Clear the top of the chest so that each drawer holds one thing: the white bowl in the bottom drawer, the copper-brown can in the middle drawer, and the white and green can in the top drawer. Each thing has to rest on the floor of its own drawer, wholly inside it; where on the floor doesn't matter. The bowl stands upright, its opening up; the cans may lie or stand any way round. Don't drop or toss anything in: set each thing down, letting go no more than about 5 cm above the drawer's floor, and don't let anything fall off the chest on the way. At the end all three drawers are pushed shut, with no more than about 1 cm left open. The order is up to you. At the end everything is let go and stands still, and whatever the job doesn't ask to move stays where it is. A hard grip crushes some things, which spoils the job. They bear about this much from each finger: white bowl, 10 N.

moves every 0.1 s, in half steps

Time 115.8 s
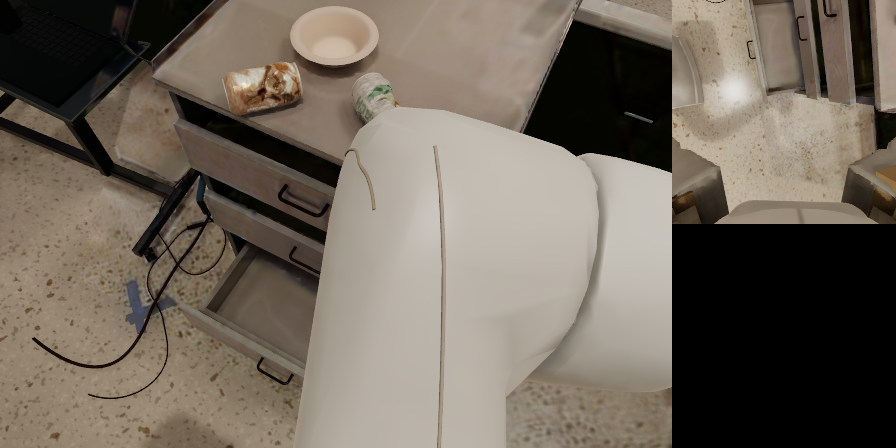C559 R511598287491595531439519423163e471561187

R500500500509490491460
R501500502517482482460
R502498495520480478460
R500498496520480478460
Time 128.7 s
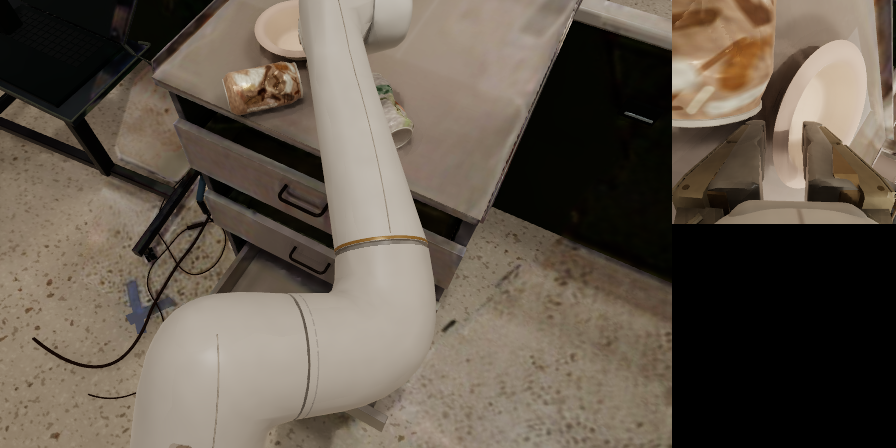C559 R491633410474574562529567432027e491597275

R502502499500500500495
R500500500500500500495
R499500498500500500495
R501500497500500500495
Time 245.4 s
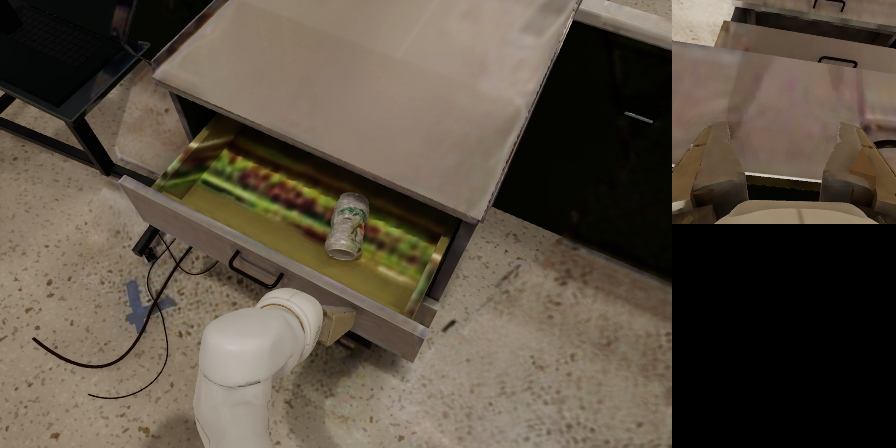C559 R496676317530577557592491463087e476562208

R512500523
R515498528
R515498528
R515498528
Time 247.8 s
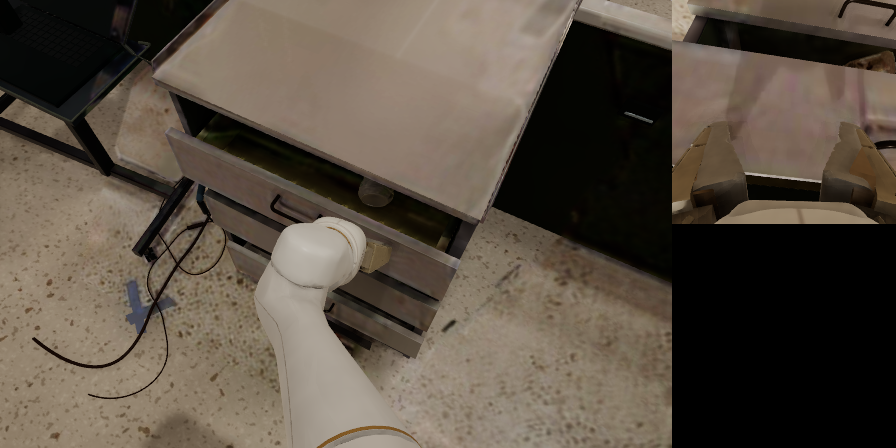C559 R511676345531577557592491462087e485569230

R511500526
R513500529
R511498526
R510498522
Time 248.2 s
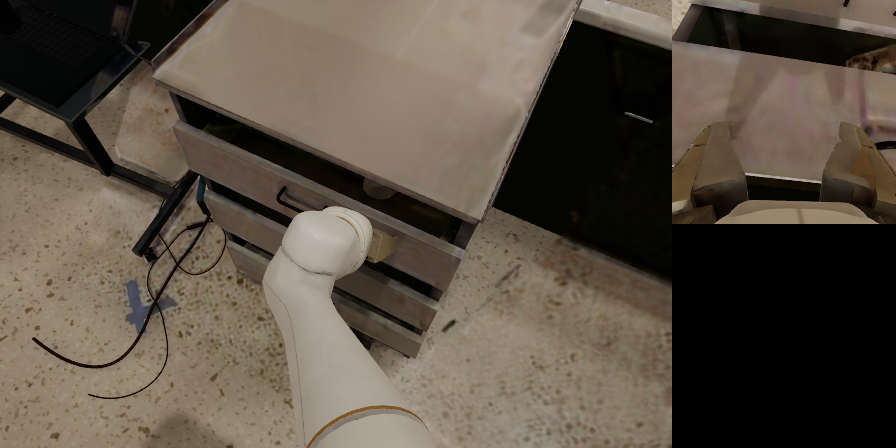C559 R513676350531577556592491462087e486570234

R506498515
R502500508
R498490496
R493484488
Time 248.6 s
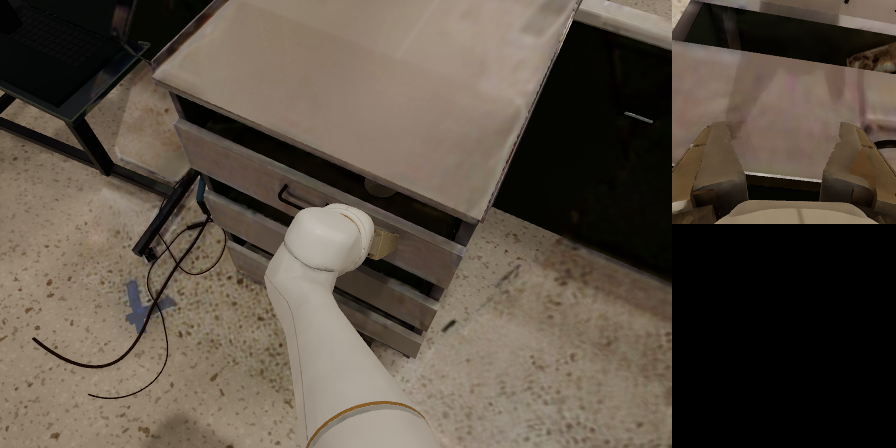C559 R513675350531577557592491463087e486570234

R491480480
R494480476
R498478476
R501478477
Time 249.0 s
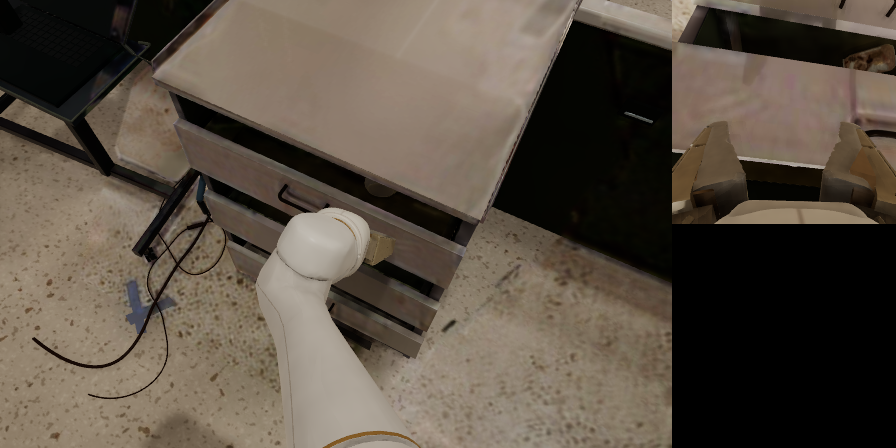C559 R512671346530577557592491463087e484567228

R503478476
R501478477
R502478478
R502478478
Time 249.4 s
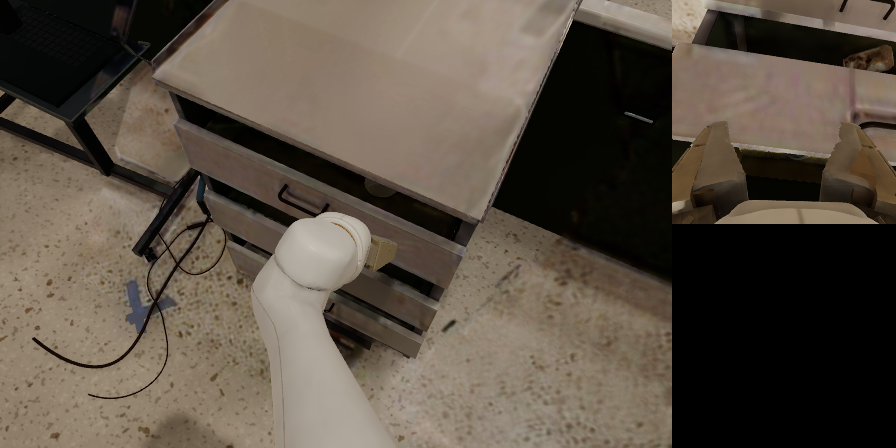C559 R512667341530577557592491463087e483566223

R501476477
R500482482
R503482485
R506480481
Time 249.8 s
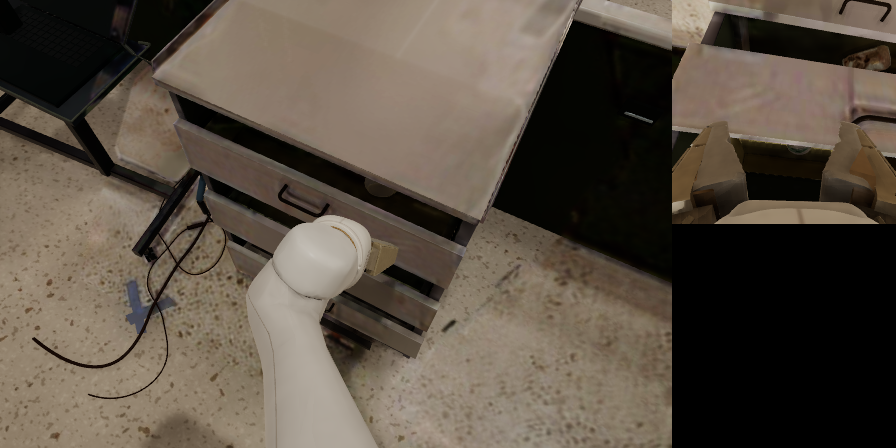C559 R512664338530577557592491463087e481564218

R509476479
R509476479
R508476480
R507474478
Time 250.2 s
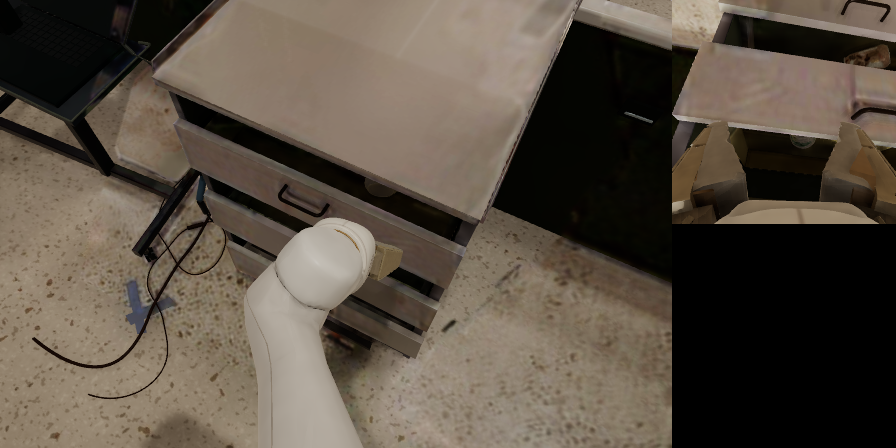C559 R512659334530577557592491463087e480563213

R508474477
R511476478
R508484485
R508484485
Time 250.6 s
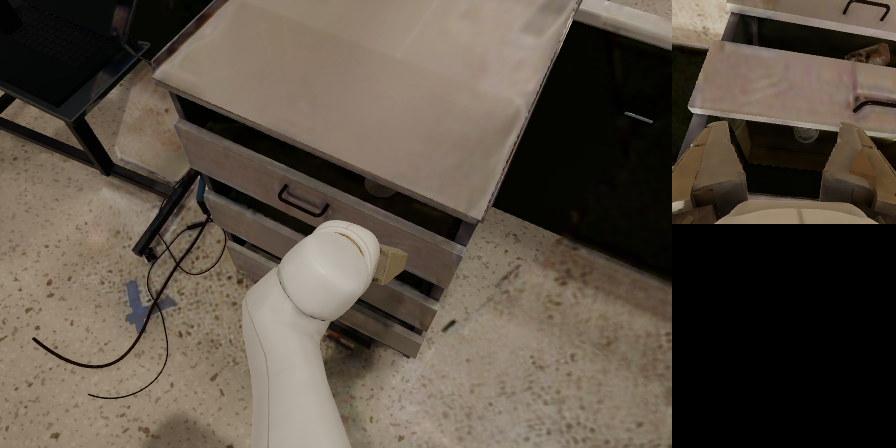C559 R513655331530576557592491463087e478562208

R508480480
R509476479
R509476479
R509474479
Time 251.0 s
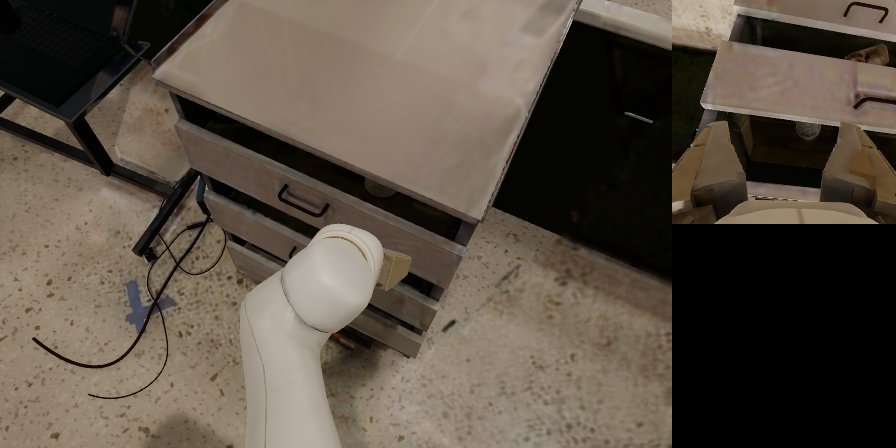C559 R514651327530577557593491463087e476561203

R511474478
R509474479
R509474479
R509480486
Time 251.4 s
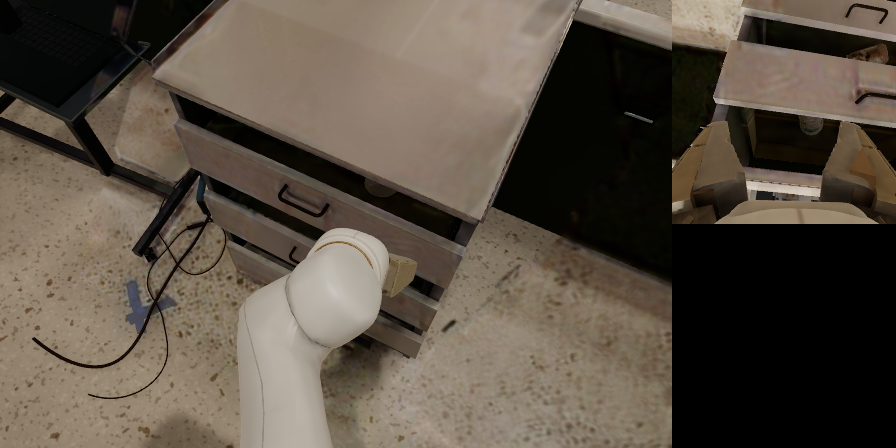C559 R515647324530577557593491463087e475561199

R506488494
R503496496
R504496498
R504498498
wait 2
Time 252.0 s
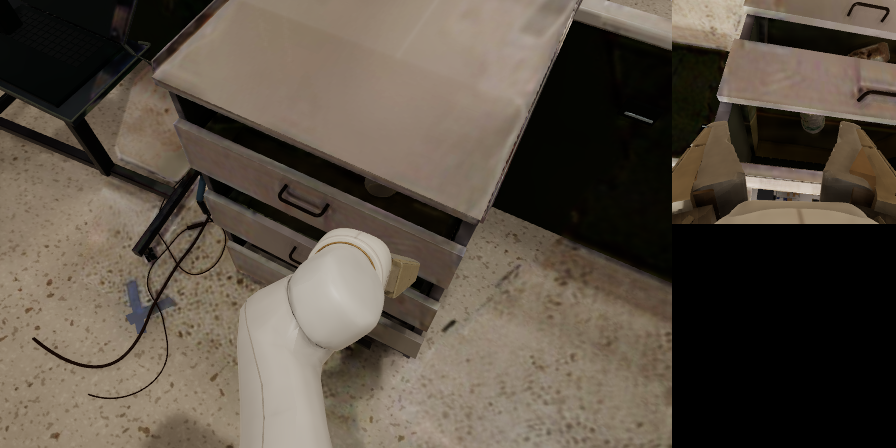C559 R516646323530576557592491463087e474561198

hold
hold
hold
hold
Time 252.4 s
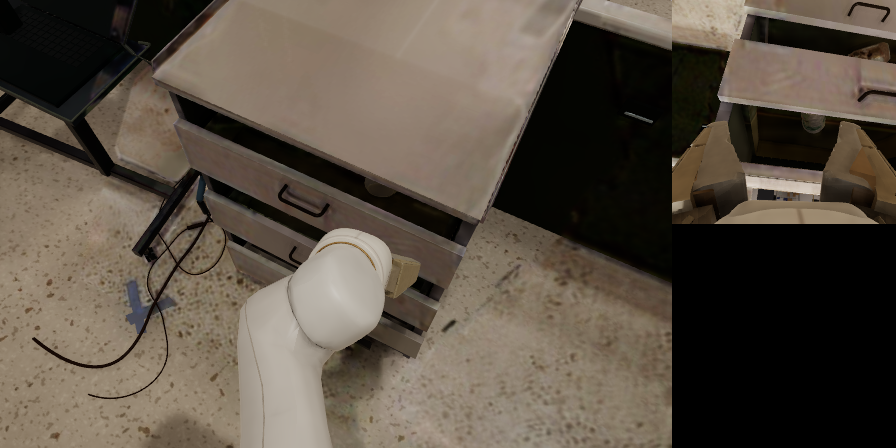C559 R516646323531576557592491463087e474561198

hold
hold
hold
hold
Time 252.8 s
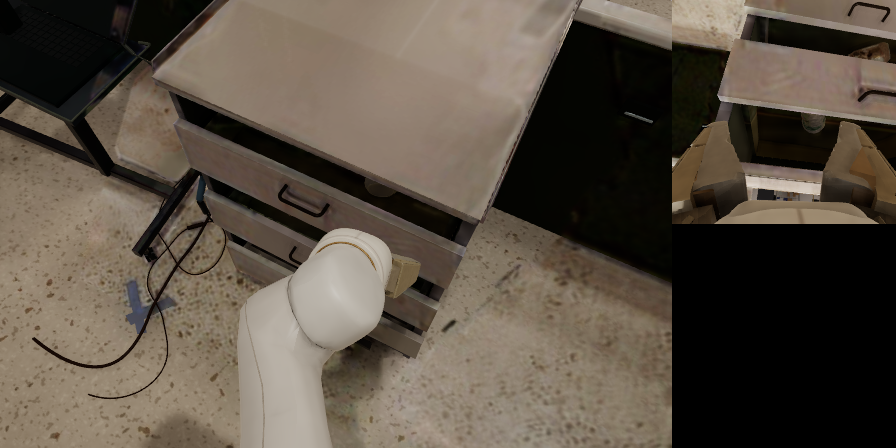C559 R516646323531576557592491463087e474561198

hold
hold
hold
hold
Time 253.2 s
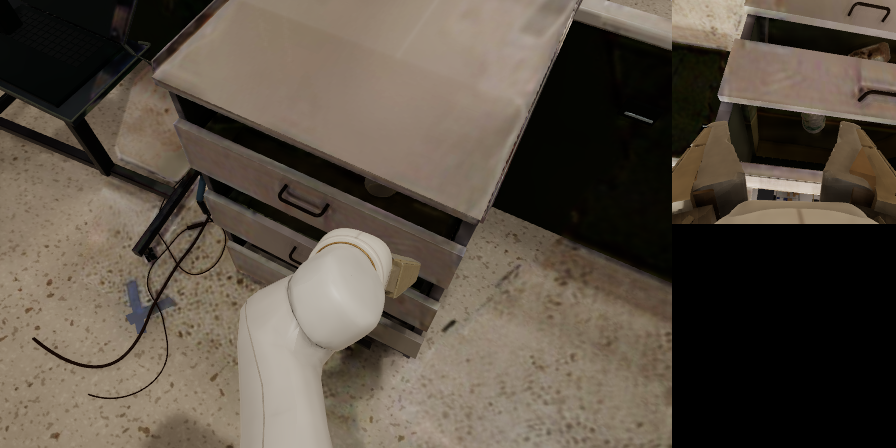C559 R516646323531576557592491463087e474561198

done
